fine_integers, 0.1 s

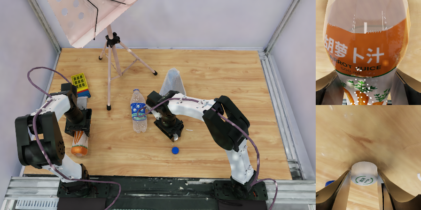R 226 -54 15, -2 -2 -100, 72 -69 0, 29. L 225 349 34, 4 0 -100, 5 -100 0, 49. Camera -164 5 960, 50 1 -86, 1 -100 -1
22602,-5379,1467,28788,12232,-413,2917,22543,34945,3428,31376,853,699,4943

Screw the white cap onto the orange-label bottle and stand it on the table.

23039,-4909,6746,28240,14639,387,0,23695,32634,7133,31601,-1039,2133,608
